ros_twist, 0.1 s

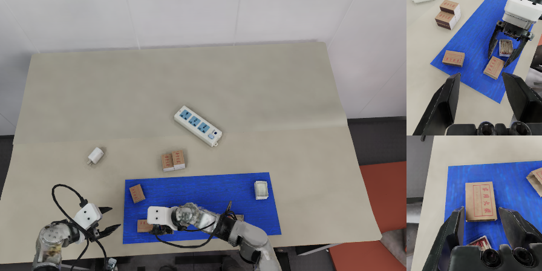R 244 167 19, -4 76 -65, 100 4 -1, 41. L 243 262 122, 43 -66 -61, -83 -55 1, 49. Camera 60 19 1020, 44 -1 -90, 0 -100 1

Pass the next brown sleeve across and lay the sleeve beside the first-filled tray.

right_twist: {linear: {x: 0.002, y: -0.001, z: 0.004}, angular: {x: 0.00, y: 0.00, z: 0.00}}
right_gripper: {position: 0.050}
left_twist: {linear: {x: 0.000, y: 0.000, z: 0.000}, angular: {x: 0.00, y: 0.00, z: 0.00}}
left_gripper: {position: 0.050}
